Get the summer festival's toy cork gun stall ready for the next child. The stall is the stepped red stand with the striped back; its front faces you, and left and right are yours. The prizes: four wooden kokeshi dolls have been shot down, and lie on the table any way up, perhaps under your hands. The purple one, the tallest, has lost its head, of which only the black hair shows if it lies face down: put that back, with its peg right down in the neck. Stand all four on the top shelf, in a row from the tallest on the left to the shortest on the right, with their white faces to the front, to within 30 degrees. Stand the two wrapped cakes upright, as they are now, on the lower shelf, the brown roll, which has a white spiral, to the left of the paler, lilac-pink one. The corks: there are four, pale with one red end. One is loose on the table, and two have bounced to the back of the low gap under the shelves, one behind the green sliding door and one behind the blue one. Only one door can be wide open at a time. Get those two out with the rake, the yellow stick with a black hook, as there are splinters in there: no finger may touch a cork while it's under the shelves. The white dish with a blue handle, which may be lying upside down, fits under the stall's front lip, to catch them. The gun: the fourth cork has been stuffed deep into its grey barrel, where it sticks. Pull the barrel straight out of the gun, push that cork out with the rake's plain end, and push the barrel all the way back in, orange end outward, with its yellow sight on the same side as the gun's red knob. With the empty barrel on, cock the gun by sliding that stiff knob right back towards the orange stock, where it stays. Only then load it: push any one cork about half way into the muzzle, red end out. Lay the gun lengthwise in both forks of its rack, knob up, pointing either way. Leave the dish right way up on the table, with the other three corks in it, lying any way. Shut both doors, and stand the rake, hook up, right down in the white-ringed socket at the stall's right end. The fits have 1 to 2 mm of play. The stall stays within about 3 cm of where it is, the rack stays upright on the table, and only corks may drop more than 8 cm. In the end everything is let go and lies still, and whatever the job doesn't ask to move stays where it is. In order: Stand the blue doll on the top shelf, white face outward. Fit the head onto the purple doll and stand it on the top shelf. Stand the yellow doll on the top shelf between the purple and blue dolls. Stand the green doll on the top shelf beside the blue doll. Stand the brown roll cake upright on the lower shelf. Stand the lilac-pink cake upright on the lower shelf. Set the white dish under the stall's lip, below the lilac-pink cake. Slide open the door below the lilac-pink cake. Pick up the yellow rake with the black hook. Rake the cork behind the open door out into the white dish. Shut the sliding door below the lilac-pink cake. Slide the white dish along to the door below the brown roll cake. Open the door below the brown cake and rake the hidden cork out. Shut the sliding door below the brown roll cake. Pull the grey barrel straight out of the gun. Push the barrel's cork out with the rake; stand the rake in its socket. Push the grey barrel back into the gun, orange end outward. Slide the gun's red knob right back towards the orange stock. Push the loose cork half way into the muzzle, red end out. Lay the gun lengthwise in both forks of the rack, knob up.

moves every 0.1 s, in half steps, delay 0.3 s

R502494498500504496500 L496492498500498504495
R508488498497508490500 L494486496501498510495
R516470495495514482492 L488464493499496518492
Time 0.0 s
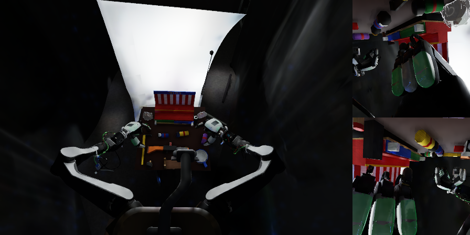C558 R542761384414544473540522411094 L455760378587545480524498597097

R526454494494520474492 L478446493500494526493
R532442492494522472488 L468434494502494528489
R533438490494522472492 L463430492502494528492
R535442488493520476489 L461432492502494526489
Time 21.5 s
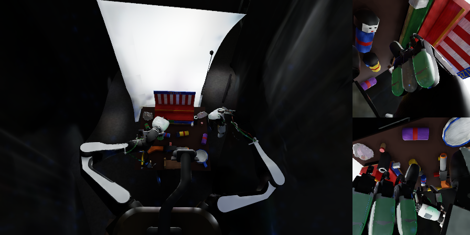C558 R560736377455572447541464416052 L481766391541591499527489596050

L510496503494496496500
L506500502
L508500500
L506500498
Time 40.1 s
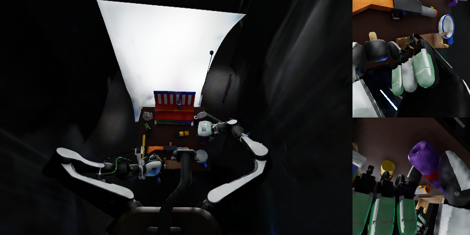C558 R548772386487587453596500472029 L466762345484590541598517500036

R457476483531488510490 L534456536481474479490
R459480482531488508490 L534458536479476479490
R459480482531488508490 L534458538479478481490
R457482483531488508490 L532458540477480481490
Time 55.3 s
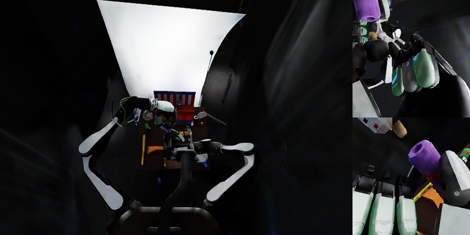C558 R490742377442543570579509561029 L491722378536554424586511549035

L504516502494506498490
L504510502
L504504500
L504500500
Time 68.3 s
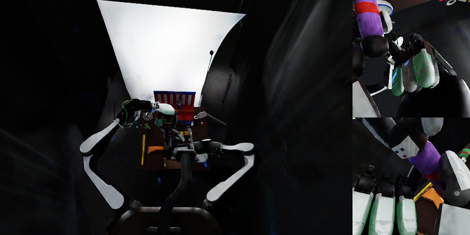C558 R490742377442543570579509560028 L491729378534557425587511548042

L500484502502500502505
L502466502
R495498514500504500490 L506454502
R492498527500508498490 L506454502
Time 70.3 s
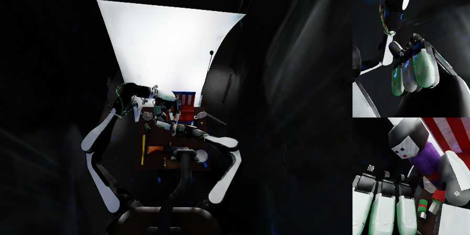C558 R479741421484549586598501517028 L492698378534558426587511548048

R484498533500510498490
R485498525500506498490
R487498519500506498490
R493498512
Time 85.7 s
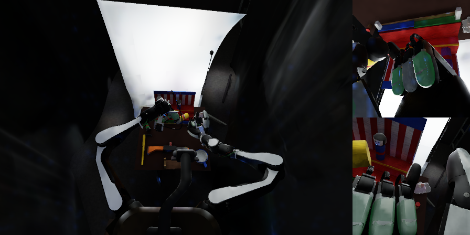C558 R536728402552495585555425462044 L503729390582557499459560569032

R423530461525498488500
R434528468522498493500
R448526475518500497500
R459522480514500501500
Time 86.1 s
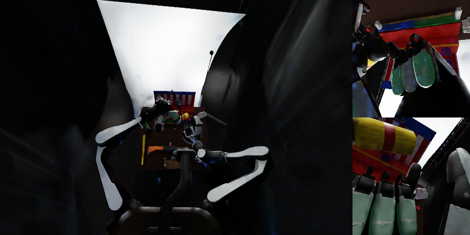C558 R527730396551472581542426448044 L503729390582557499459560569032

R465518484512500501500
R471514488510502499500
R475512491508502500500
R477510491508500502500
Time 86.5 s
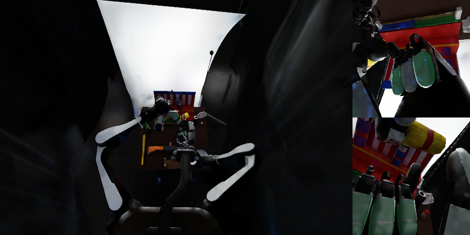C558 R517735391550459576540432438044 L503729390582557499459560569032

R482508493508500502500
R484508493508500500500
R484508493508502500500
R488506495506502502500
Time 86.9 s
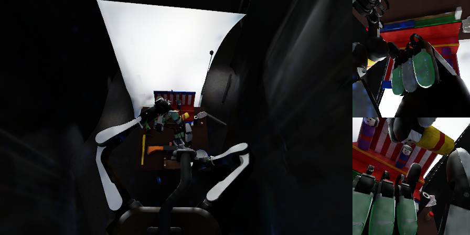C558 R513737389551455573539437433044 L503729390582557499459560569032

R490504497
R494502498
hold
hold
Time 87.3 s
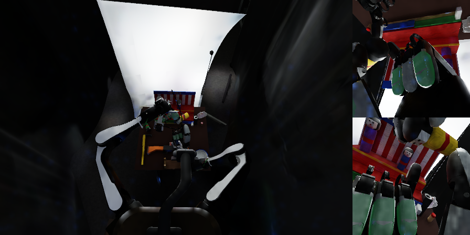C558 R511738388552452571539440430044 L503729390582557499459560569032

hold
R500494504
R500490508
R499478520502500500500
R498466528
R498456536506500502500
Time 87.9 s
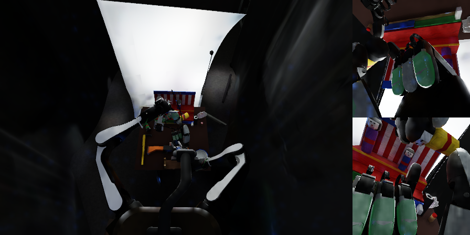C558 R511738388552452571539440430044 L503729390582557499459560569031

R502452540506502502500
R504470528504502500460
R505486512502500500460
R502498504500500500471
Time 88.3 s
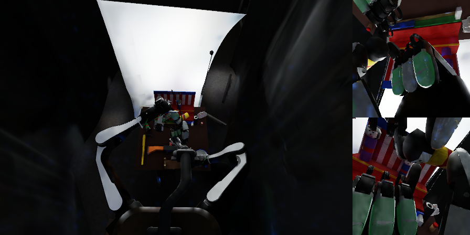C558 R509732393551451570540441430044 L503729390582557499459560569031

R502500502500500500476
R502500502500500500476
R502500502500500500476
hold
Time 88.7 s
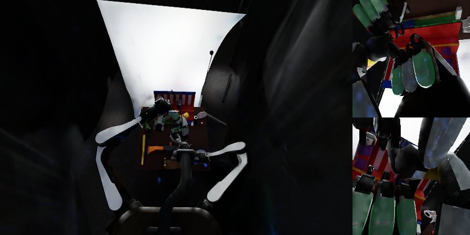C558 R509729395552450569540443428027 L503728390582557499459560569031

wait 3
L500500500500500500522
L500500500500500500522
L500500500500500500518
L500500502500500500511
L500500502500500500508
L500498500500500500506
L488482507500500500505
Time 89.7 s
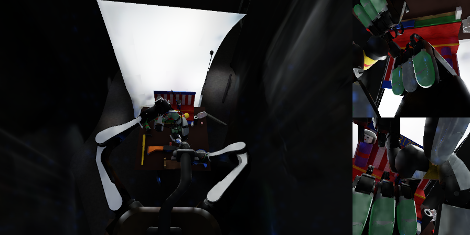C558 R509730396552451570540442429027 L503729390582557499459560569040

L477464515
R496500502496498504490 L469454522
R494502506492496506490 L465452524
R491504517487494515490 L469470510
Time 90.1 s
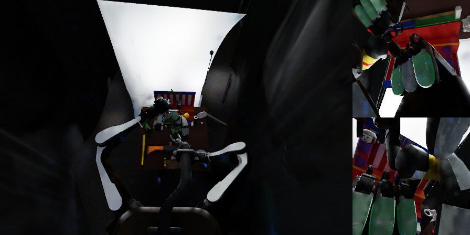C558 R510730396552450570540442429027 L502727390582558497460560569044

R487506523481490521490 L468488500
R484506527477488523490 L449500485
R486504529477490523490 L430502476
R491500521485494517490 L439502484
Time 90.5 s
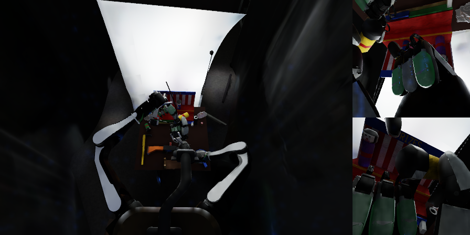C558 R509731398553459574546440434027 L498719393582557498460560570044

R491500519487494515490 L435502484
R491506521483492519490 L431502478
R491504521483492519490 L430500476
R489502525483494519490 L424502476
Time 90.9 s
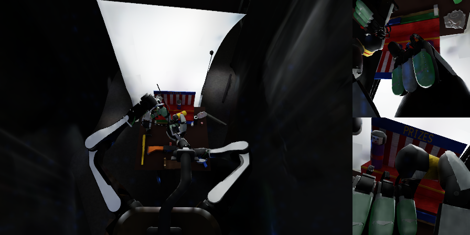C558 R506732402553478582558440446027 L488719389582558497460560570044

R488504529479494521490 L422502475
R489502521485494515490 L441502482
R489502523483494517490 L455504487500494498500
R488506529477494525490 L465502490
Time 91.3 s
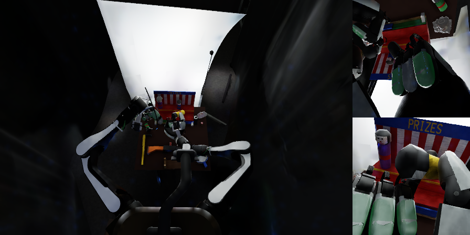C558 R504734406551496586569442457027 L476719384581558497461559570044

R486504535474494528490 L480500493
R484502535475492526490 L490500499
R484504535474494528490 L496502500
R484506535474494528490
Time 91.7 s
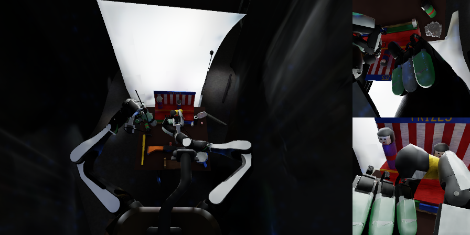C558 R501736411546517587579448468027 L469719382582557498460560569044

R484506535474494528490
R482504535473494526490
R480504533473494526490
R478506531472494528490
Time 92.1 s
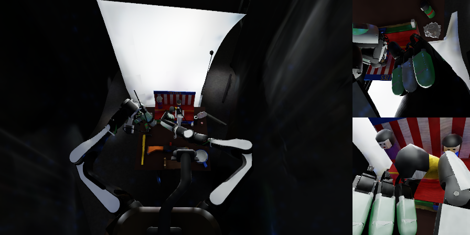C558 R500737417538541583589459480027 L468719382582557498460560569044

R478508533472494528490
R478506535471494526490
R476500536477492521490
R478500531479494519490
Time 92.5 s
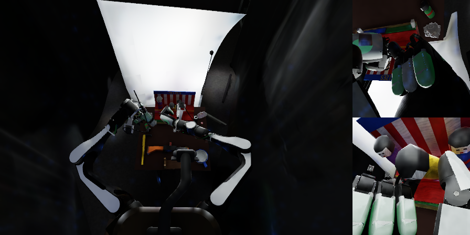C558 R497740423526564573596474489027 L468719382582557499459560569044

R481502521483496517490
R481502517487496513490
R483502513487498513490
R485500515489498511490
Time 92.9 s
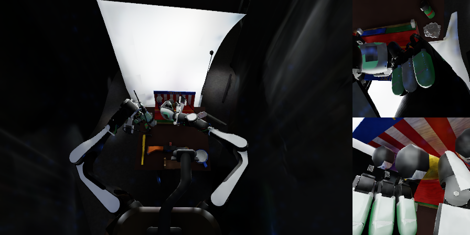C558 R495741430514578561599487495027 L468719382582557499459560569044

R485502513489498511490
R487500511492498508490
R487500509492498508490
R487500509490498509490
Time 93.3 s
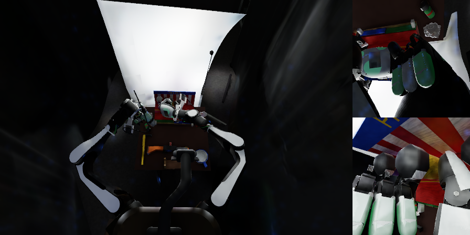C558 R493742433507584554600494496027 L468719382582557499459560569044

R490498505494498506490
R492496502
R494498498
R494498498
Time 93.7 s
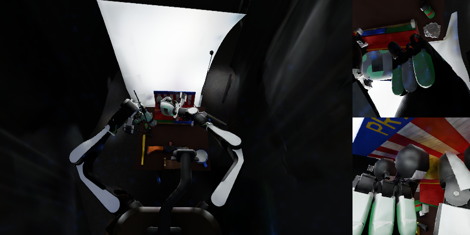C558 R492742435503587549600499497027 L468719382582557499459560569044

R494498498
R494498498
R494500498
R494500498
R496498498
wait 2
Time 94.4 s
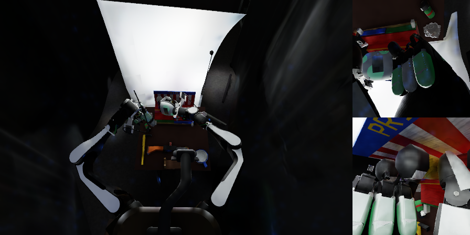C558 R492742435502587549600500497027 L468719382582557499459560569044

R498504500504506500490
R498510500508512500490
R496518496506512500490
R494524494502508502490
R494520494
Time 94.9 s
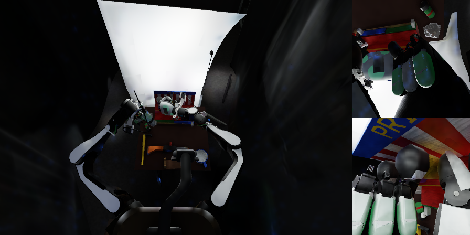C558 R492742435502586551600500496027 L468719382582557499459560569044

R496514494
R496510496
R496504498500500500518
R498504498500500500518
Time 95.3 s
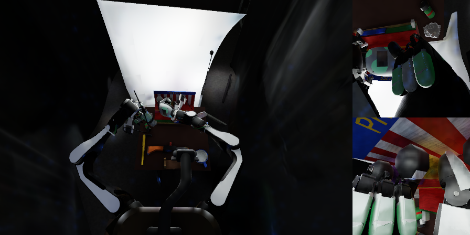C558 R492745435505584554599500489027 L468719382582557499459560569044

R498502498500500500515
R498502500500500500509
R498500500500500500507
R498500498500500500506
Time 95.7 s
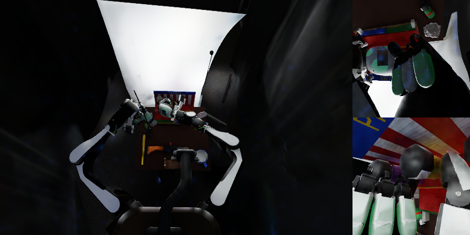C558 R491745435506584554599500489031 L468719382582557499459560569044

R498502498500500500505
R498502498498500500505
R498502498498500500505
R500500500500500500505
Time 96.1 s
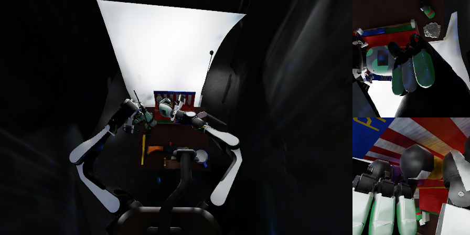C558 R491745435506584554599500489035 L468719382582557499459560569044

R498500500500500500505
R498500498500500500505
hold
hold
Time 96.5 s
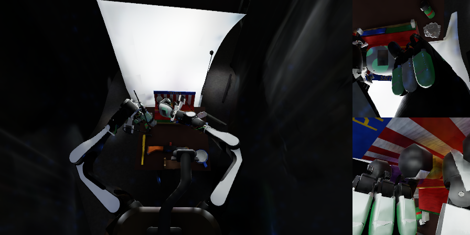C558 R491746435506584554599500489035 L468719382582557499459560569044

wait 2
R499482486 L498502500504498502500
R498464474 L498504502508498506500
R498450466 L496510504519496511500
R504446470 L496514506527494514500
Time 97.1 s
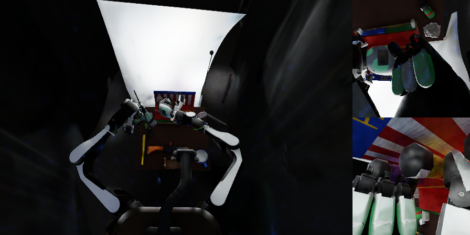C558 R491746435506584554599500489035 L468719382582557499459560569044

R519456477 L496518504533496516500
R525466484 L496522504535496518500
R541464480 L494522502531498516500
R552454473 L496522500527500514500
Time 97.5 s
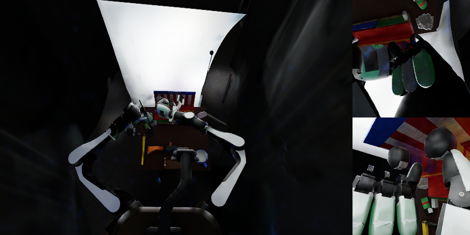C558 R489737428505585552599501490035 L467721384577562512452545575044

R555452477 L496518500521500513500
R565458488 L496520500521500511500
R576464493 L494518504523500511500
R584466495 L494522502523502513500
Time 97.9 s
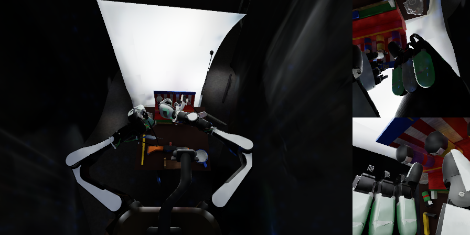C558 R494731423505585552599501490035 L466724386570565528446523581044

R560478498 L496516498512502507500
R559498514 L496518498513504509500
R566510528 L494518508521502509500
R566518530 L494522506521504511500
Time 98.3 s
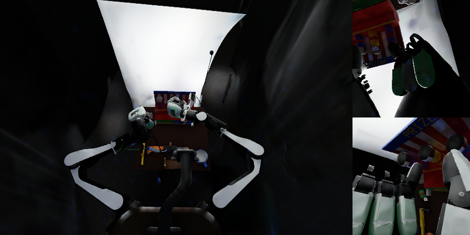C558 R506724421505584553599501490035 L465727387566564539445506583044

R556518531 L492528504525508515500
R546518529 L490532509531512516500
R523514517 L489540509529516518500
R510508505 L485542509525518519500
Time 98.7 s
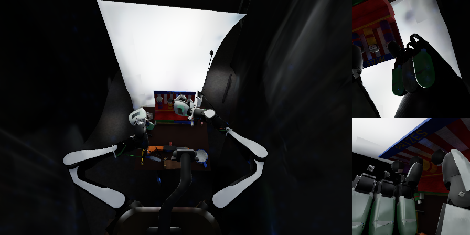C558 R514724424504584555600501492035 L464729389564562546446494584044

L483540511525520521500
L481540513525522521500
L479540513521524521500
L479538513519524521500
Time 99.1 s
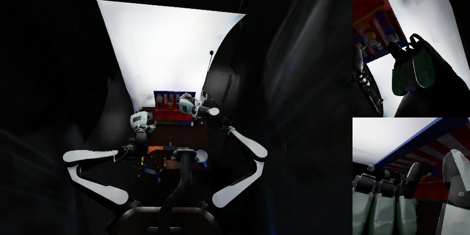C558 R521726428506584554599500488035 L464734392564555553458467585044

L479534515519526521500
L479534515517528523500
L477534517515528523496
L477530517515528523500
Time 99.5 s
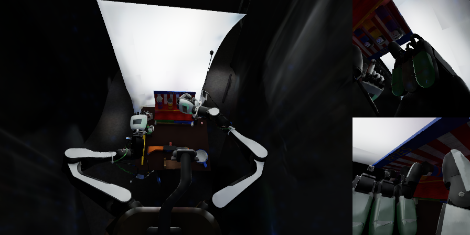C558 R521726428506584554599500488035 L463738394568553551475450583044

L477528519515528523500
L479528519513530523500
L481528519511530523500
L481528519509530523500
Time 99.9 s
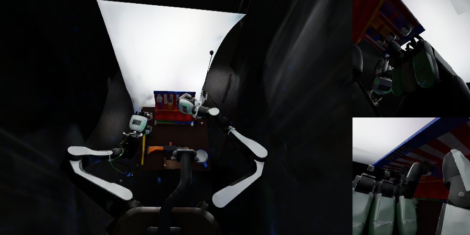C558 R521726428506584554599500488035 L461743396572555543500438579044

L483528521507530524500
L483528521508530526500
L483528523508530526500
L485526523506530526500
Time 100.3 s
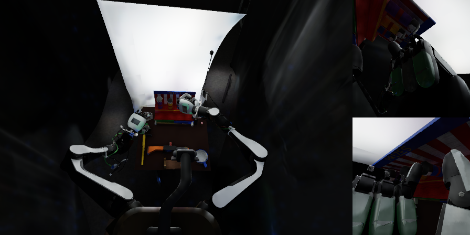C558 R521726428506584554599500488035 L458748399572563530530434569044

L485526525504528526500
L488524527502526526500
L488526529500524528500
L490526531498524530500
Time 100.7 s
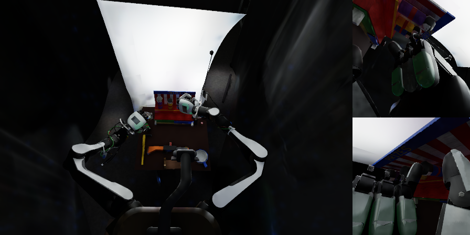C558 R521726428506584554599500488035 L456753401565574516555439557044

L492526531496522528500
L494520530496516526500
L497514524497510520500
L501510520497506514500
